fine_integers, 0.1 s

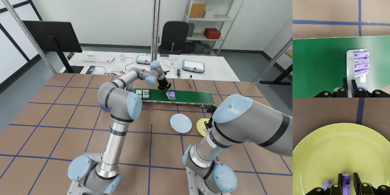R 384 -478 25, 3 0 -100, 13 -99 0, 21. L 678 -130 134, -1 -42 -91, -2 -91 42, 9. Camera -115 29 936, 66 3 -75, 6 -100 2
38436,-47791,2541,-31334,-2000,-453,2123,67772,-12962,13362,27047,-290,-99,919

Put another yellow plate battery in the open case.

38512,-47694,2067,-31322,-1994,-456,22,67772,-12959,13335,27047,-290,-98,49
